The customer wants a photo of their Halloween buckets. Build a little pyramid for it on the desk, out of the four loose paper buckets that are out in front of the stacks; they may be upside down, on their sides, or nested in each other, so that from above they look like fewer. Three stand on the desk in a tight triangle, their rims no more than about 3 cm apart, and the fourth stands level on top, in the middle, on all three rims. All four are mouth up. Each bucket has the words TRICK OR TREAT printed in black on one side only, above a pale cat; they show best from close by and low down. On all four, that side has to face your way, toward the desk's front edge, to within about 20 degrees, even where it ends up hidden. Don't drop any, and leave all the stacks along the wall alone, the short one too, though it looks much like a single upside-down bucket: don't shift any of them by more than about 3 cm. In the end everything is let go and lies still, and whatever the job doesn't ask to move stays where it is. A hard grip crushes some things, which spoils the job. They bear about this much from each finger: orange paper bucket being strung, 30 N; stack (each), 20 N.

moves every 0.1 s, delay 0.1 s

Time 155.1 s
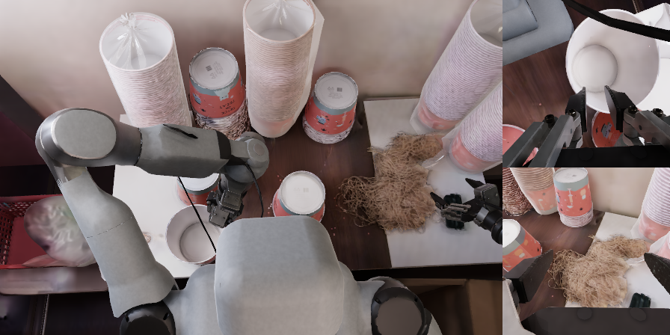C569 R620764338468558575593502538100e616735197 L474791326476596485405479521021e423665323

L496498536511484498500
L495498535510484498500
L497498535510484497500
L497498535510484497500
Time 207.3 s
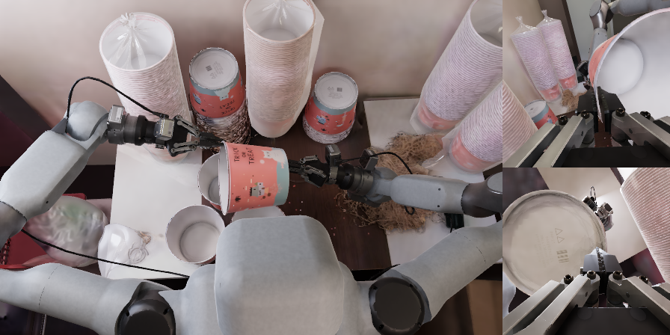C569 R513749347407465506486551585003e634713307 L484732351598520492489515402005e373697280

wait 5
R500500500500500500514
R500500500500500500510
R500499500500500500507
hold
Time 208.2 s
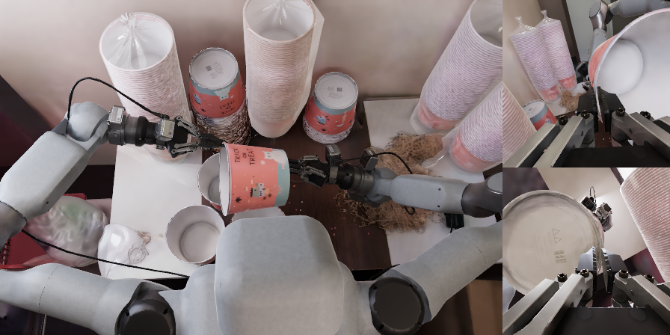C569 R513749347407465506486551585011e634713306 L485732351598520491488514402005e373698280

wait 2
R514502501
R529505502
R528507505
R520514511501499493510
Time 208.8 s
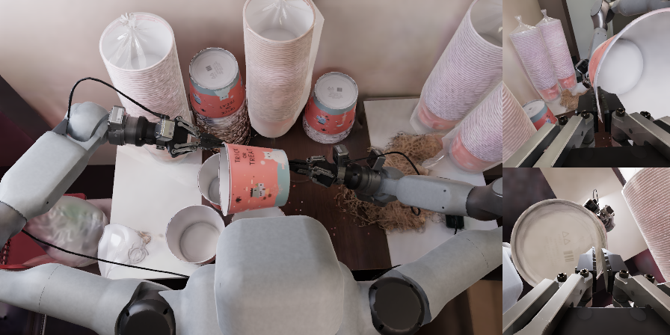C569 R520750347407465505485551585011e635712304 L485733351598520491488515402005e373697280

R516519515503496487510
R515520521506496483507 L502501498506505504497
R511519521506497483500e501490498 L504502495511510508497
R507517520506496484500e499491500 L506499494513512509497
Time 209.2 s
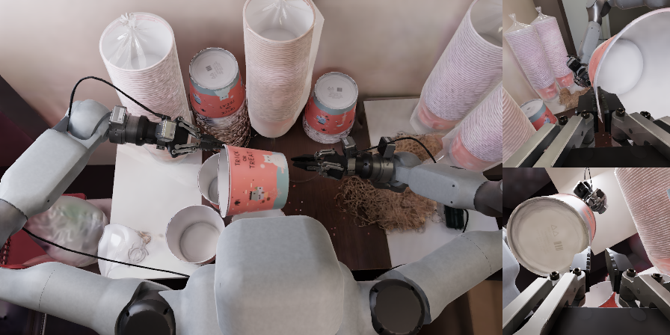C569 R525758352401487496490549587020e636707303 L485734349595528485478522405005e374695283

R506516519506496484500 L506499494513512509497
R503509514504498490500 L506500494513512509497
R502503507501500497500 L507500494513512509497
R502503501 L507500493513512509497
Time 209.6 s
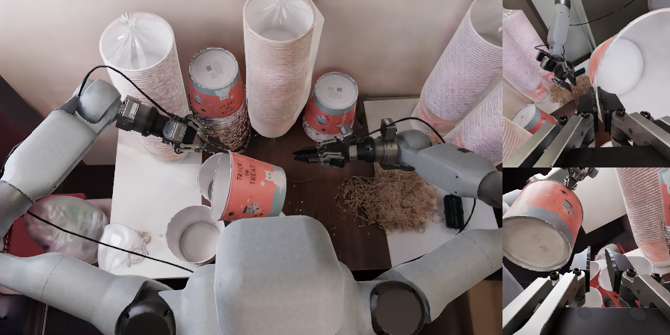C569 R526761356400498492492546589020e635705304 L487735347588542477461533414005e377691289

R502503501 L507501492513513509497
R501502501 L508502492512513509497
R501502501 L508502492512513510497e514478513
R501502501 L508503491512513509497e514477512
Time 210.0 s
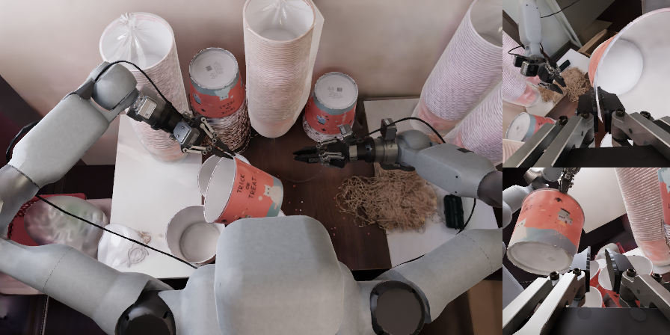C569 R526761356400499492493546588020e635705304 L490737344576558470442540429005e382684294

R501502501 L507504490512514509497
L506506489511514510497
L507505489512514510497
Re502505496 L508505488512514509497
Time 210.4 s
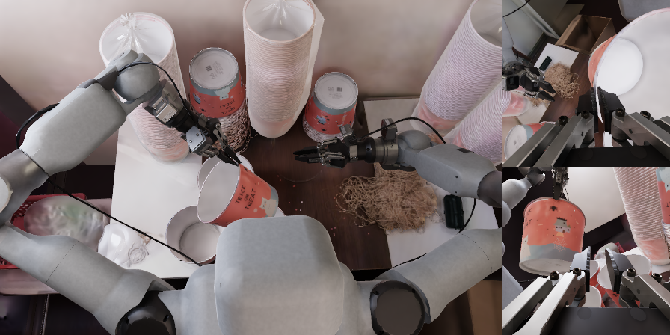C569 R526762357400499493493546588020e635706304 L492740340561572468425540448005e388677299

Re503505496 L508505488511514509497
L507506488511514509497
L506507488511515509497
L506507488511515510497
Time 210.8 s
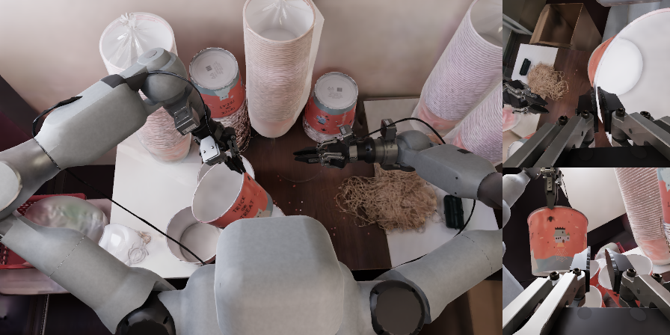C569 R526762356400499493493546588020e636706303 L495743336542586470410535473005e395669303

L506508488511515510497e521477506
L506508487510515509497
L504510487510514510497
L503511487510514510497
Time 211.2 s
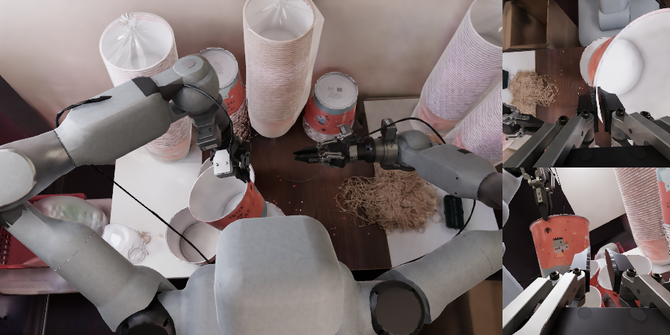C569 R526762357400499493493546588020e636707303 L496747332524594477403524496005e403662306

L504510487510515509497
L503511487510515509497
L502511487510515510497e525479501
L502512487510515510497e527478500
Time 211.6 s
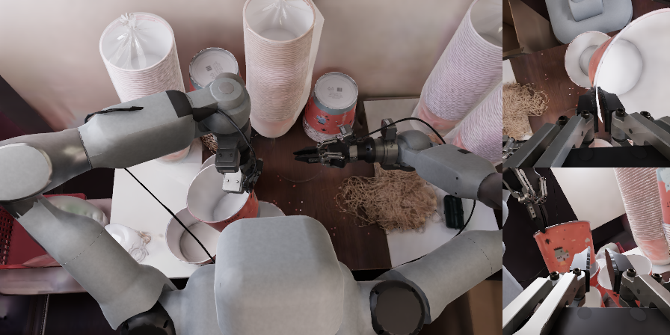C569 R526762357400499493493546588020e636707303 L498751328510598485402512516005e410657308

L500513488510515510497
L499513487509515510497
Re502505496 L499512487510515510497
Re502505496 L499517488509515509497
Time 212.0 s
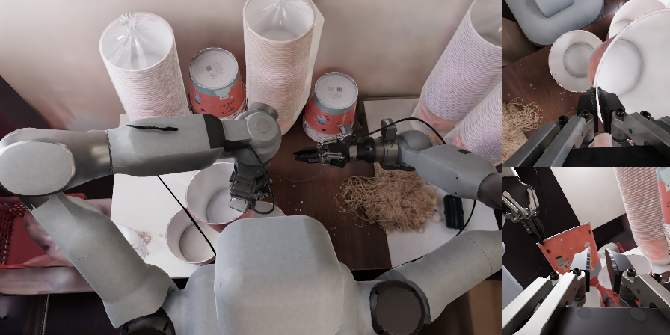C569 R526762356400499492493546588020e636707303 L497756324494600499407494536005e421650309

L498522489508515508497e530487503
L498527492504508505497e523495507
L497528496502502503497
L498520498
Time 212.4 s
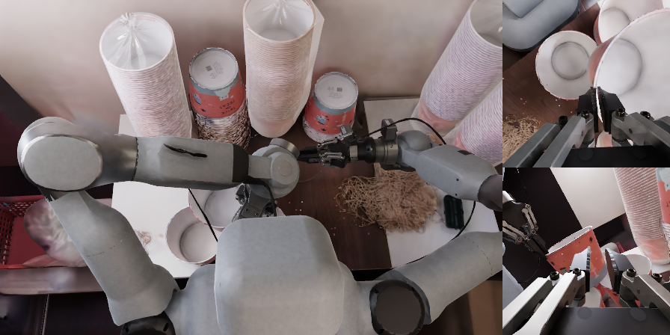C569 R526762357400499493493546588020e636708302 L497767322487599508412485546004e429648312

L498511497
L499504500500501500514
L499503499499501500509
L499495498499500500506
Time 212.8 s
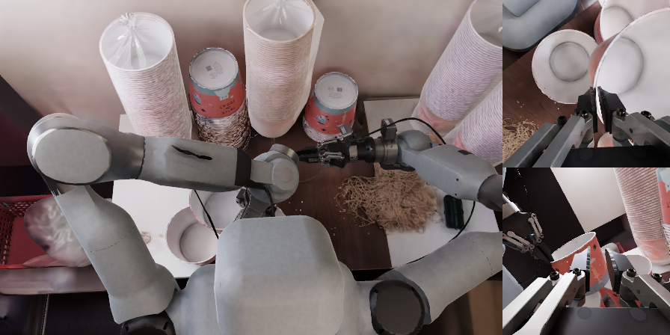C569 R526762357400499493493546588020e636708302 L497769321487599507413485547012e430648312

L501486499
L503473501
L504465501
L511464499502500499538
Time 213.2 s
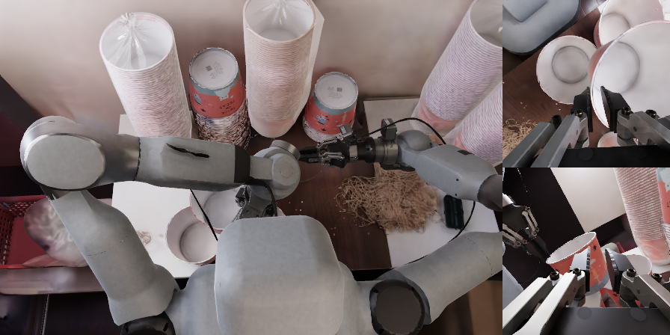C569 R526762357400499493493546588020e636708302 L497760320486599506413485546012e430646309

L517468496502500499538
L517473494501501500528
L510483498501501500510
Re502504497 L509486499
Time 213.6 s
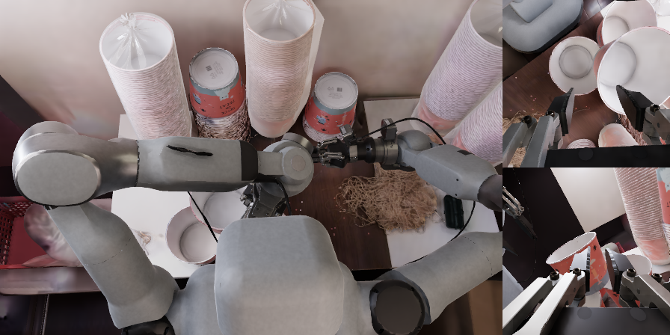C569 R526762357400499493493546588020e637708302 L503750318487599507413485546049e432641304

Re502505496 L508486496
L509486497
L507489498e506491490
L506491498e505492490
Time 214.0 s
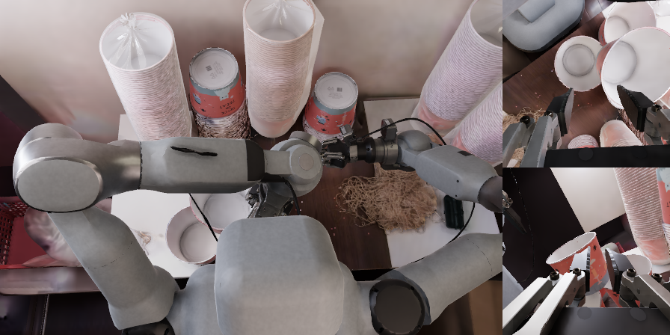C569 R526762357400499493493546588020e637709302 L506745316487599507413485546049e434638301

L504492499
L503494500
L503494500
L503495499
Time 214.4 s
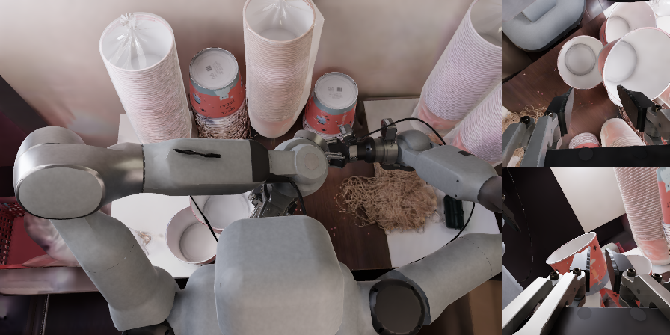C569 R526762357400499493493546588020e637709301 L507743316487599507413485546049e435637299

L503495499
L503495499
L502496500
L501498500
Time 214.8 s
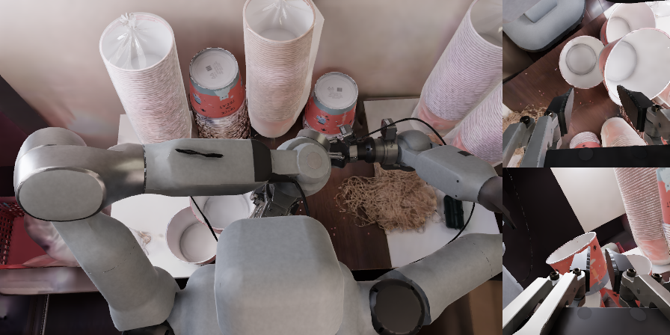C569 R526762357400499493493546588020e637709301 L508742315487599507413485546049e435636299

hold
hold
hold
hold
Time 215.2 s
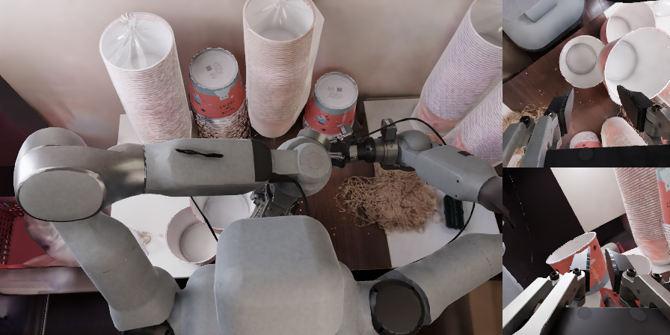C569 R526762357400499493493546588020e637709301 L508742315487599507413485546049e436636299

hold
hold
hold
hold
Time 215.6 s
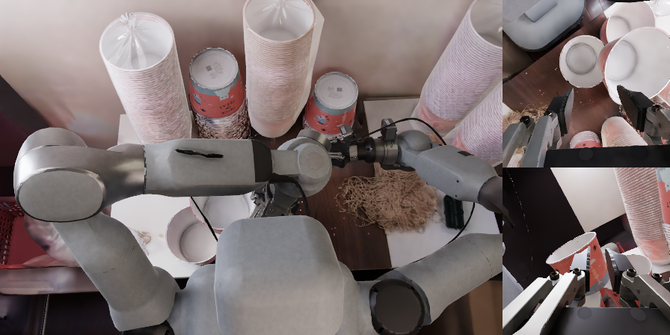C569 R526762357400499493493546588020e637709301 L508742315487599508413485546049e436636299

hold
hold
hold
hold
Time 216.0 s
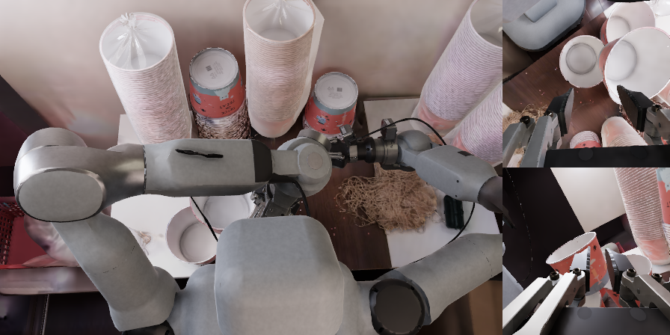C569 R526762357400499493493546588020e637709301 L508742315487599508413485546049e436636299

done
